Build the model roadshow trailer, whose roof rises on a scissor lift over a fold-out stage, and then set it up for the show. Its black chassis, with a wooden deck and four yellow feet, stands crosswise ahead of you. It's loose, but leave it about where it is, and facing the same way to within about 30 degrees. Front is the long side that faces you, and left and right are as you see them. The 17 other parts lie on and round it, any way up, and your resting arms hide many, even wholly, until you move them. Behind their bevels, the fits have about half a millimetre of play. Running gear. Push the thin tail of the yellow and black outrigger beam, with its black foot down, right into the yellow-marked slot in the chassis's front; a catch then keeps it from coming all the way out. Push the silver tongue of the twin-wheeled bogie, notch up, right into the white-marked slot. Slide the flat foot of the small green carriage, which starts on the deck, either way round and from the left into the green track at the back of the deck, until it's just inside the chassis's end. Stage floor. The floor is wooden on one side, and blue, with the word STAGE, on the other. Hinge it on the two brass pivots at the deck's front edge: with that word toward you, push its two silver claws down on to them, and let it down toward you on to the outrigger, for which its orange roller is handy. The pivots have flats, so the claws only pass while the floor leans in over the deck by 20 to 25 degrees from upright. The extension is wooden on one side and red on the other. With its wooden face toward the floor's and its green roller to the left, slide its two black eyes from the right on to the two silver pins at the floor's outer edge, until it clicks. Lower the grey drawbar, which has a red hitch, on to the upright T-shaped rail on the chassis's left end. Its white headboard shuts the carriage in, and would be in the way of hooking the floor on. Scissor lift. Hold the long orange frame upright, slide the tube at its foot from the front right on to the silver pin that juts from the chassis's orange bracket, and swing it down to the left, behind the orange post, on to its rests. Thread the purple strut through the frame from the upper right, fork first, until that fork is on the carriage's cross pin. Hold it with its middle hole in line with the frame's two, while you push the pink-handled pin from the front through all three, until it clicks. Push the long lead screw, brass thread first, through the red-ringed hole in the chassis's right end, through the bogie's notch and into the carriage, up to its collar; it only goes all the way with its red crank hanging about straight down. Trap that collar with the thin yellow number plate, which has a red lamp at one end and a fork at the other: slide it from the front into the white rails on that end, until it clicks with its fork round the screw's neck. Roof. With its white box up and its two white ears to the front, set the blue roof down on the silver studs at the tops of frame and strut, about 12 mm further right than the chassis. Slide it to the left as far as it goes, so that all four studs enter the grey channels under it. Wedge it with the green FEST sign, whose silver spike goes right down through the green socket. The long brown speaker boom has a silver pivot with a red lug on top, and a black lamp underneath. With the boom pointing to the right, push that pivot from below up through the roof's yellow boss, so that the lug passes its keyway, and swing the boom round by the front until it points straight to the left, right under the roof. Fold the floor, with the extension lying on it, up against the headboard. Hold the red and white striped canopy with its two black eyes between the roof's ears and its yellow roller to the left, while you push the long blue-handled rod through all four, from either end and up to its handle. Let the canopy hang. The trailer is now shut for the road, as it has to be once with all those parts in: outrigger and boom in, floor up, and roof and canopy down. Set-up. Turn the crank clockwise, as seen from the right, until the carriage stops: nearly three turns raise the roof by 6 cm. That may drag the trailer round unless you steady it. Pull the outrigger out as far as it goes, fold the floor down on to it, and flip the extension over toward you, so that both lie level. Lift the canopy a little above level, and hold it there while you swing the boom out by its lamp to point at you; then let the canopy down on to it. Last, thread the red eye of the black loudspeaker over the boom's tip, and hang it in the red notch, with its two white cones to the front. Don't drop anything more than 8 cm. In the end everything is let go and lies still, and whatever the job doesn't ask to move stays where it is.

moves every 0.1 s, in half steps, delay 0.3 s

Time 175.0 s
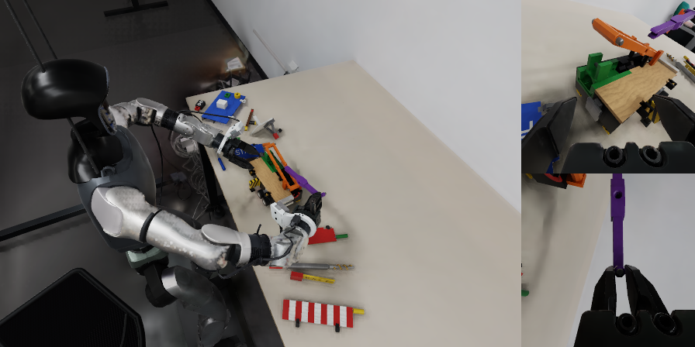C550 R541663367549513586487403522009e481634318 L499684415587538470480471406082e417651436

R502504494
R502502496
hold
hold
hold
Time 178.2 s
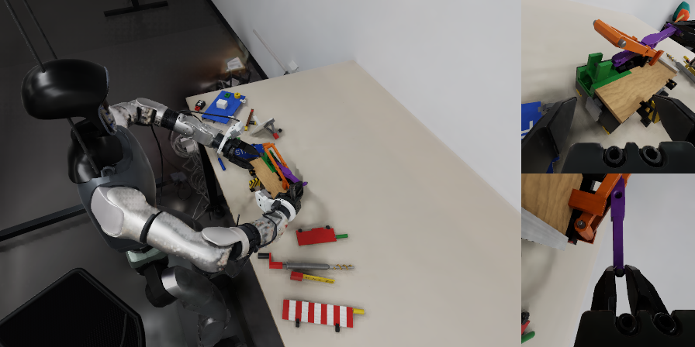C550 R531671383550514585485404524010e480636318 L499684415587538470480471406082e417651436

R498496506
R498496506
R498496506
R498496504
R499496502
hold
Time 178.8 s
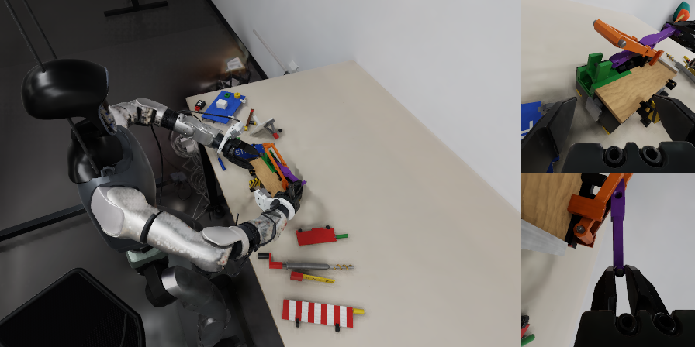C550 R531671383550513586486404523010e480637318 L499684415587538470480471406082e417651436

hold
hold
hold
R500500500
R501500503503500499490
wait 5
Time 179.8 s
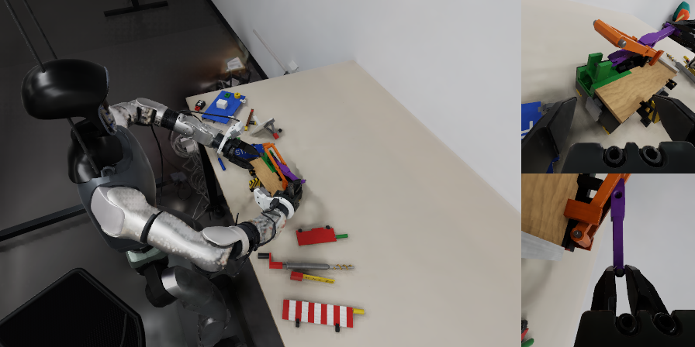C550 R531671384550512586486404522010e480637318 L499684415587538470480471406082e417651436

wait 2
R498500504
R495502507
R494502508
R493502510497500501490
R493504510
R494504513
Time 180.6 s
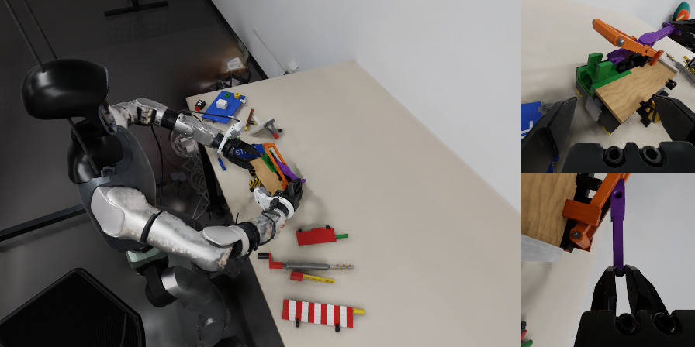C550 R530671385550511586485403522010e480637319 L499684415587538470480471406082e417651436

R494502515
R494502515
R494502515
R491502516
R495502511
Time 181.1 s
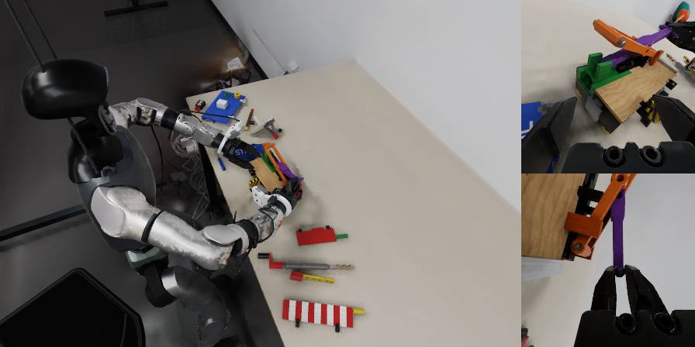C550 R529672387550513586486404523010e481638320 L499684415587538470480471406082e417651436

R498500506
hold
hold
hold
L493498510504502500500
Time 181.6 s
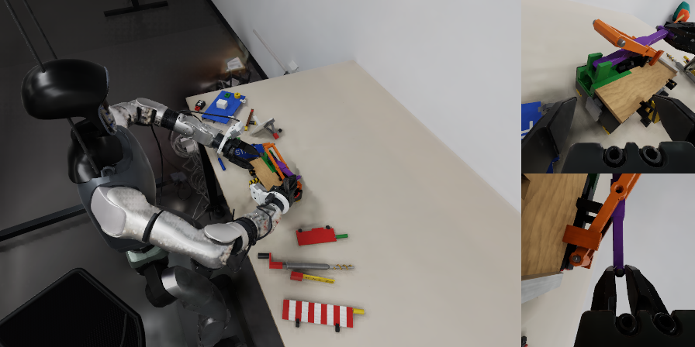C550 R528672389550513586486404522010e481638320 L499684415587538470480471406082e417651436

L488496519511504500500
L484496521513508501500
L487496514511508500500
L489498510508508501500
L488500512508506501500
L488500512508506501500
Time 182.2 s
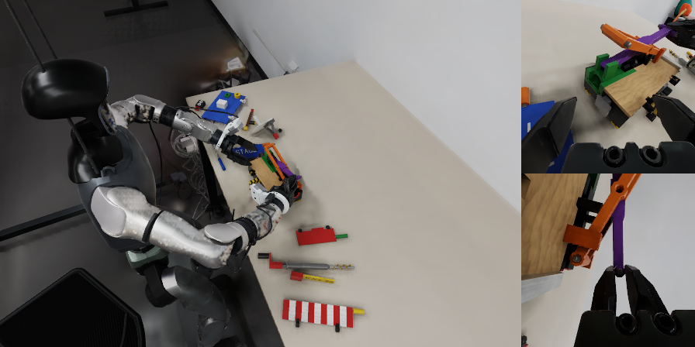C550 R528672389550513586486404523010e481638320 L497683419587540470478476405082e416649437

L488500512508504501500
L492500509506504501500
L494500504
hold
hold
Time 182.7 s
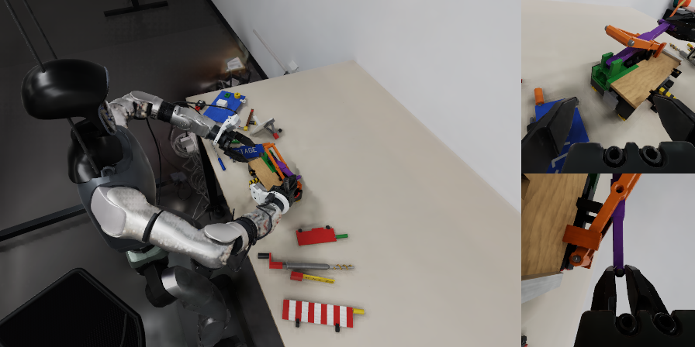C550 R528672389550513586486404523010e481638320 L495682422585542469475481405082e414647439

hold
hold
L484502526514508504460
L471500553528516506460
L472502549525514507460
L471510553524512510479
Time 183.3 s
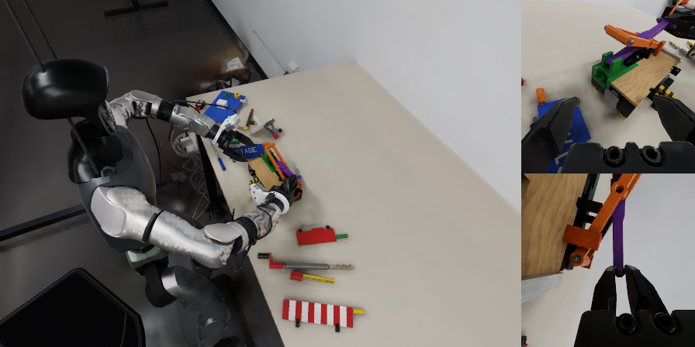C550 R528672389550513586486404523010e481638320 L494682422585542468472483405069e413645439

L466514557522512514491
L468512564525510513500
L462518567523510518500
L458520567520508520500
L451522577521506522500
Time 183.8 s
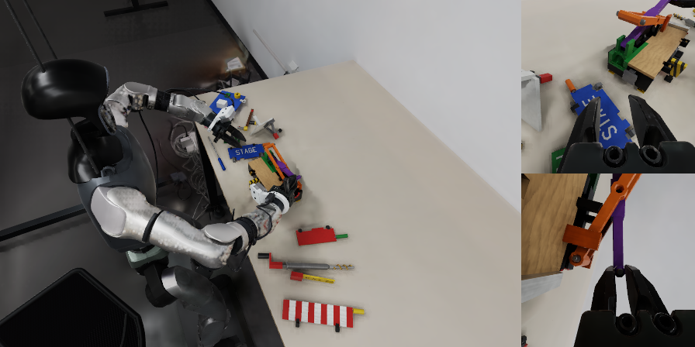C550 R528672389550513586486404523010e481638320 L488682435578554468463500407029e411640441

L446522575517504525500
L444520574517502527500
L440520574516498529500
L455518554510498522500
L452514551508496523500
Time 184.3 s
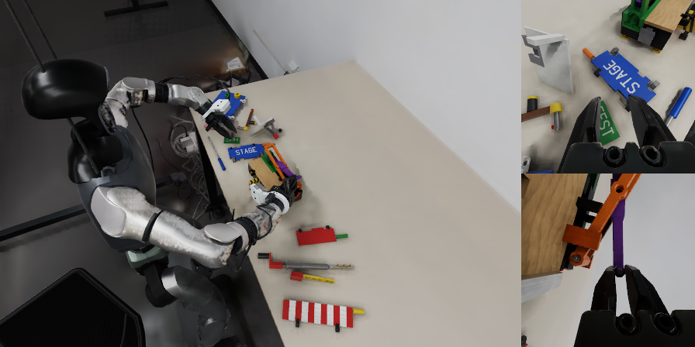C550 R528672389550513586486404523010e481638320 L477686450565571472455506411029e411637441

L444512554506494527500
L435510559507492529500
L446510549506492522500
L452506540505492519500
L456504536504492517500
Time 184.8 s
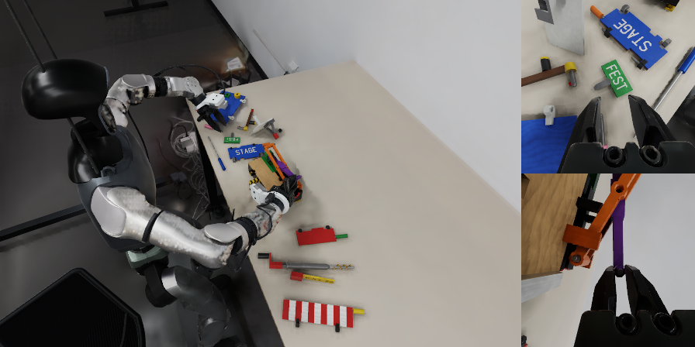C550 R528672389550513586486404523010e481638320 L468687459553582476455503411029e412635442

L457502534504492517500
L461502529504492515500
L467500525503492512500
L471502522502492510500
L476502520502494510500
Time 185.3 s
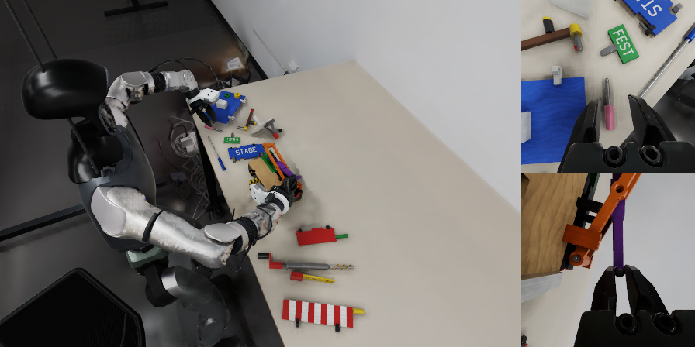C550 R528672389550513586486404523010e481638320 L460688465544588480457500410029e412634442

L476502520503494508500
L476502520503494508500
L476504516500494509500
L480504515501494507500
L486502512502496505500
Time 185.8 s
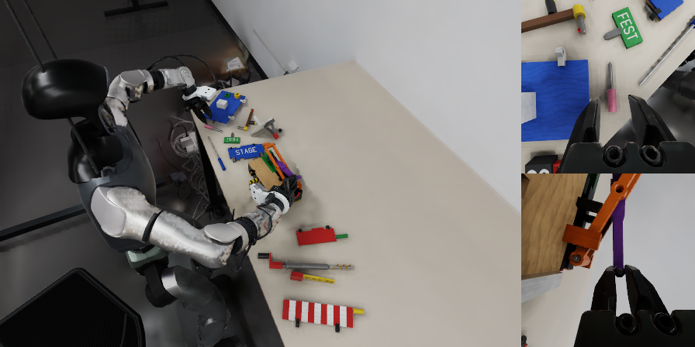C550 R528672389550513586486404523010e481638320 L457687468540590481459500409029e411633442

L491502507
L493502506
L493504506
L492504508
L493502506
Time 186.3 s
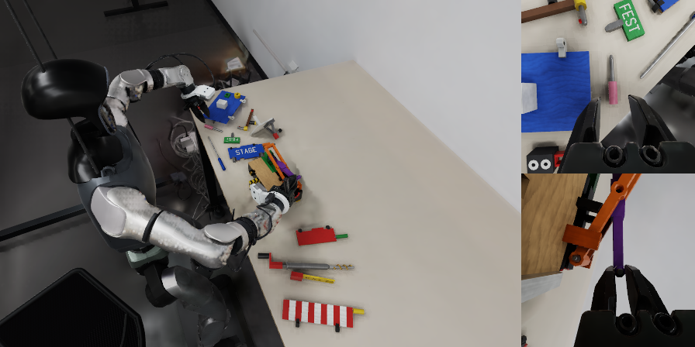C550 R528672389550513586486404523010e481638320 L455687469538591482459499409029e411633442

L497502503
hold
hold
hold
hold
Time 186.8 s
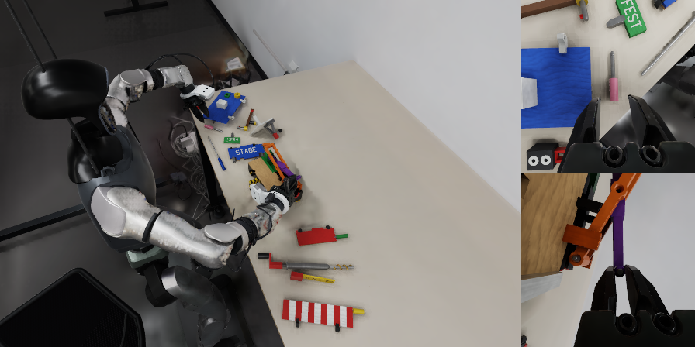C550 R528672389550513586486404523010e481638320 L454687469537591483461499408029e411633442

L503514497499498497500
L506526496
L508528497
L512518497
L509514500
L510514498500498496500
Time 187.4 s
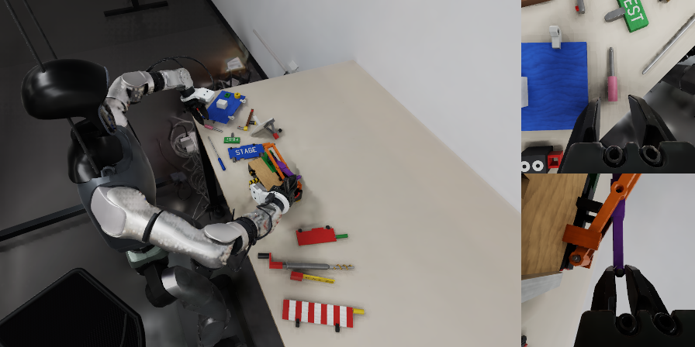C550 R528672389550513586486404523010e481638320 L454692469537591483461499408029e412635442

L510514498
L510512498
L512512498
L507510499
L504504502
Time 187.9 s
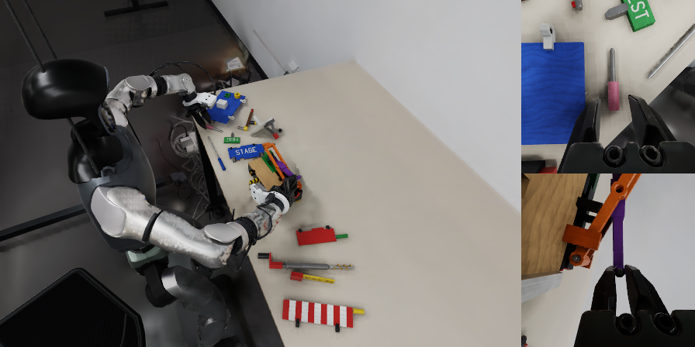C550 R528672389550513586486404523010e481638320 L456695468538591483461499408029e414637441

hold
hold
hold
hold
L503500499500500500472
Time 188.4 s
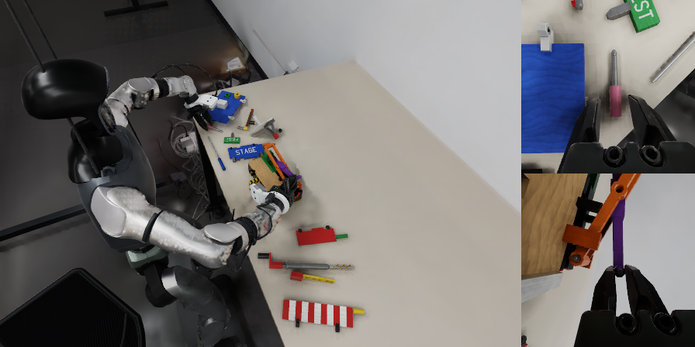C550 R528672389550513586486404523010e481638320 L456696468538591484462500408029e415638441

L501500498500500500472
L500500500500500500486
L500498500500500500490
L500498500500498500490
L500500500500498500490
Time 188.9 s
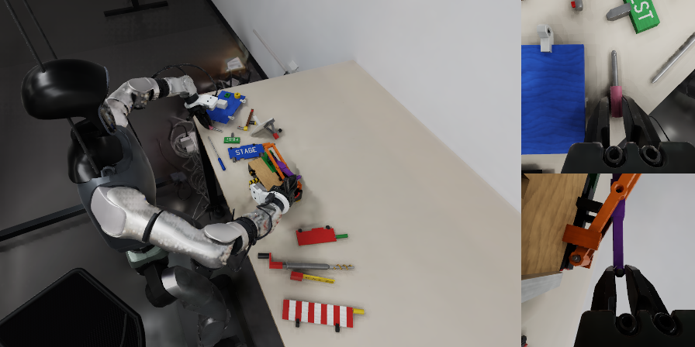C550 R528672389550513586486404523010e481638320 L457696468538591483461500408012e415638441

L500472500
L500444500
L499452497
L502482490
L501498494
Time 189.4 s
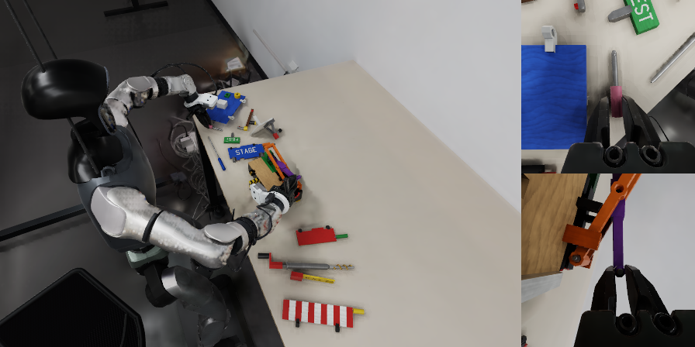C550 R528672389550513586486404523010e481638320 L456690469539591485463501407012e413636441

hold
hold
hold
L528484495501490487490
L555470489502480475490
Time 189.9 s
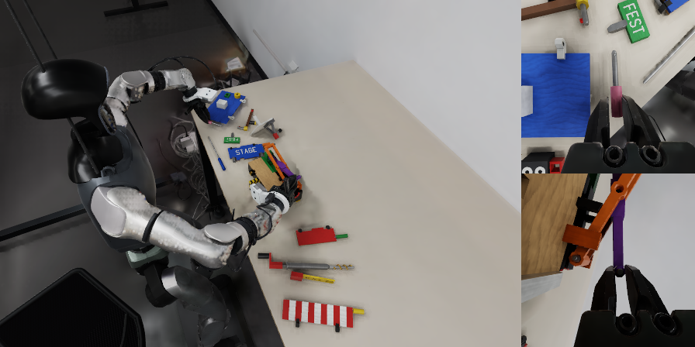C550 R528672389550513586486404523010e481638320 L456689468538591484462500407012e411633442

L547474488501482477490
L551476474498484480490
L557474470499482478490
L561470465498482475490
L562472457495486476490
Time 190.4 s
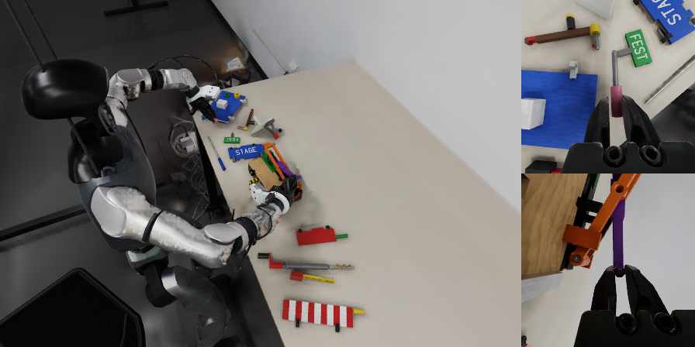C550 R528672389550513586486404523010e481638320 L465685466552585491474505404012e409632442

L562474448494488478490
L563474440494488478490
L547480451494492484490
L543482447493494486490
L545480441491494485490
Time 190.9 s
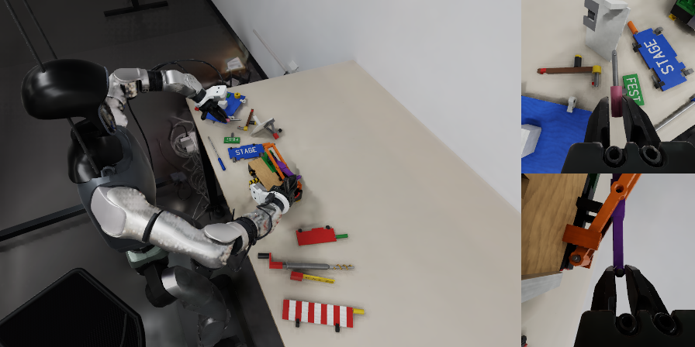C550 R528672389550513586486404523010e481638320 L477680458565576496485507401012e409631442

L551476426490496483490
L539482445492496488490
L533482444492496488490
L534478436490494487490
L541472420487496486490
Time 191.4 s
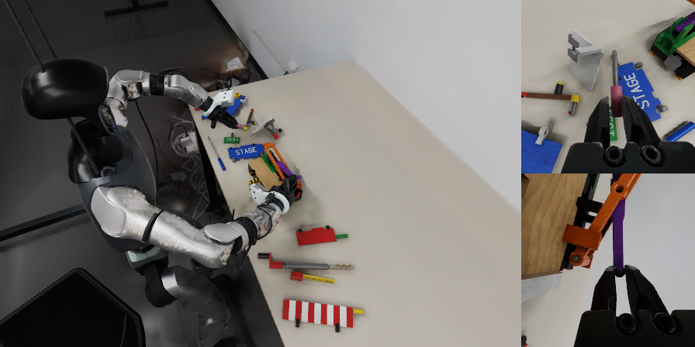C550 R528672389550513586486404523010e481638320 L486677445572569495491502400012e411633442

L531478439490498489490
L526478439487498490490e515524496
L527472433486496487490e518528495
L531466418484494487490
L523470442489496491490
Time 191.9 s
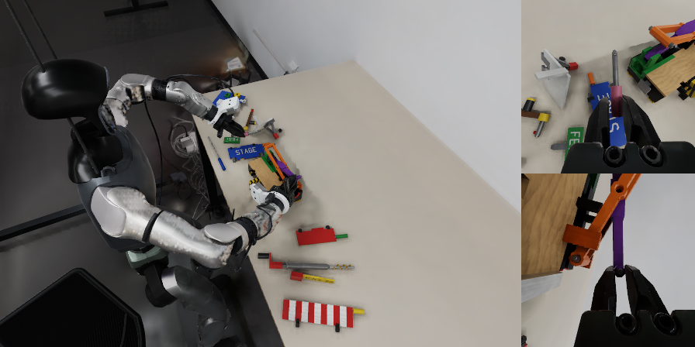C550 R528672389550513586486404523010e481638320 L492674432577564493496495400012e414636441

L518472438486496492490
L518470434483494493490
L521464411477494492490
L516470437483496493490
L512470438480492496490e526538481
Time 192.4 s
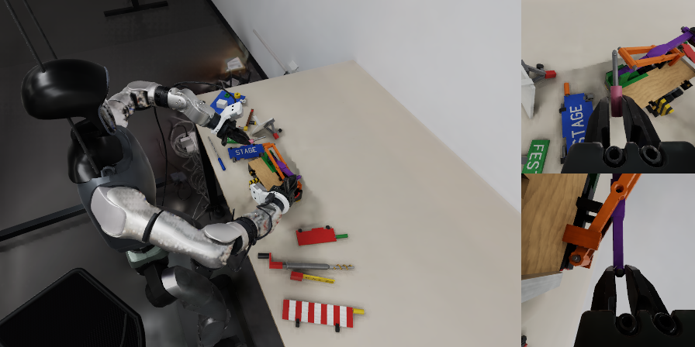C550 R528672389550513586486404523010e481638320 L496671420580560491500486401012e417641440

L510468432475488498490e531546474
L507464423472488499490
L508470442475480502490
L510478448473472506490
L508498456471470516490e545564432
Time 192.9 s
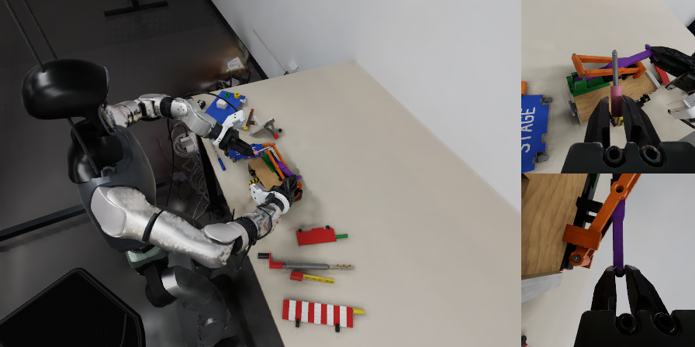C550 R528672389550513586486404523010e481638320 L498666405581558487507469405012e425649434

L504514467473472523490
L497532486482480527490
L495534491488488523490
L491534490491496520490
L493528486491500516490
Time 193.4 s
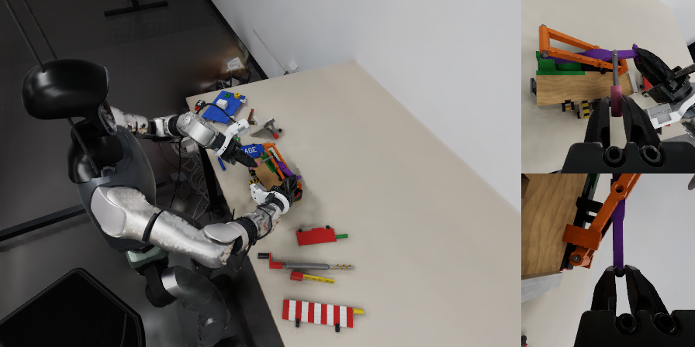C550 R528672389550513586486404523010e481638320 L500669395573568491532455417011e432659423

L495516487494502508490
L503510493498502506490
L508508492498502504490
L510508491496504505490
L511506490495504502490
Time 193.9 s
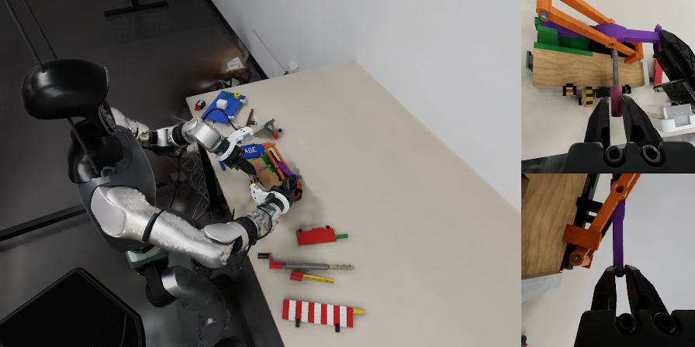C550 R528672389550513586486404523010e481638320 L499674395566575489539455420011e433663417

L513506490497504503490
L512504492497504501490e515504476
L508500491e510506476
L504496495
L501496498
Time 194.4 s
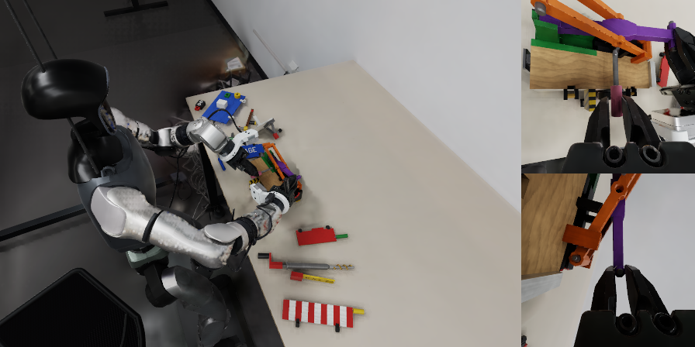C550 R528672389550513586486404523010e481638320 L501677395562578487540454421011e435662416

L501496492
L501496492
L500496489
L500494491
L499494493
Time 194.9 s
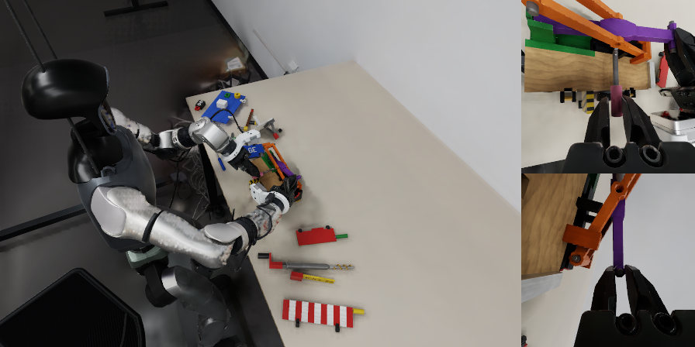C550 R528672389550513586486404523010e481638320 L501677395562577486540454421011e436663414

L500498496
hold
hold
hold
hold
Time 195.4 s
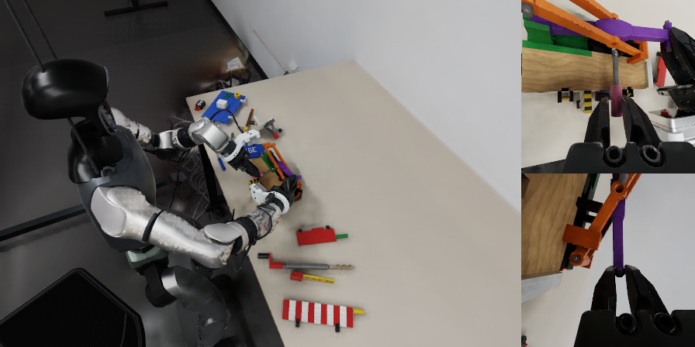C550 R528672389550513586486404523010e481638320 L501676394562577486539454420011e436663414

R499500502499500502490
R499500502498500504490
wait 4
L500502500498498504490
L499502502498494504490
L499502502498494504490
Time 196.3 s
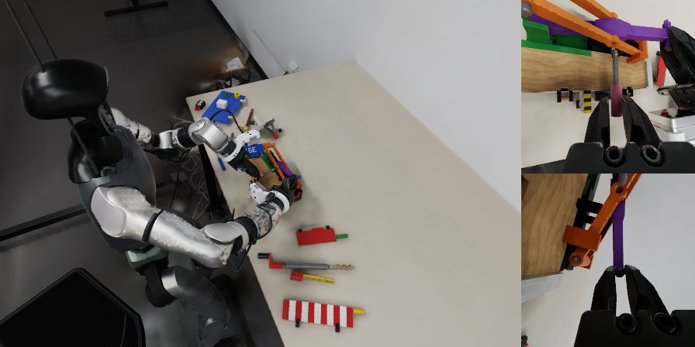C550 R528672389550514586487404524010e481638320 L501676394562577486539454420011e436663414

hold
hold
hold
L505498504
L508498506
L512498507
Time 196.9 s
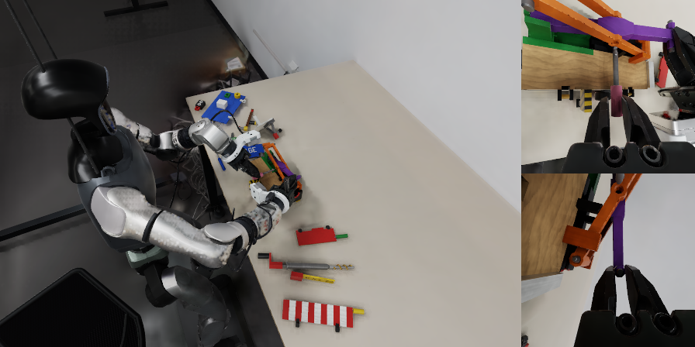C550 R528672389550514586487404524010e481638320 L502677394561578487542454422011e436663413

L512500507
L513500510e513498484
L515498511e515498480
L517500516
L520498513
L519498512
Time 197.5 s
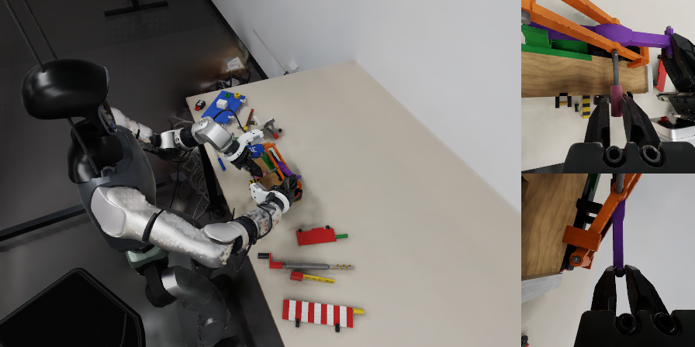C550 R528672389550514585487404524010e481638320 L504677395561578486542454422011e438662413

L518498510
L519498511e516490487
L519498511e517490486
L513498510
L510498507
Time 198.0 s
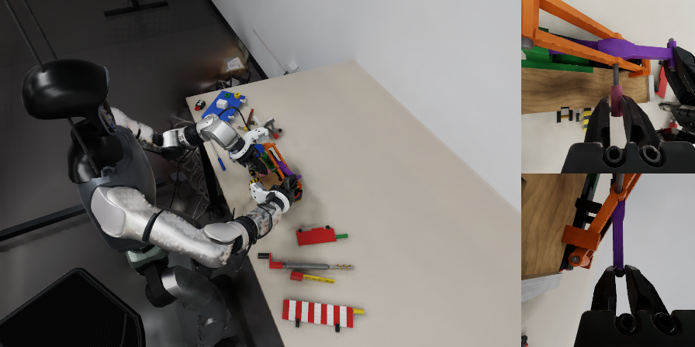C550 R528672389550514586487404523010e481638320 L508677397561578487542454422011e441660411

L512498507
L513498506
L512498507
L514498508
L512498507e511490494
